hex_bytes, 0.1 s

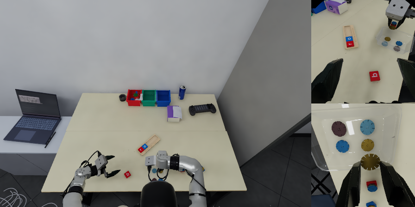R 33 947 323, 0 100 3, 4 -3 100, 28. L -219 865 312, 79 42 45, 51 -2 -86, 83. Camera 1029, 0 76 65, 100 0 0

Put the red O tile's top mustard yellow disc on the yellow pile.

805802842800800800BB2800800800800800800000
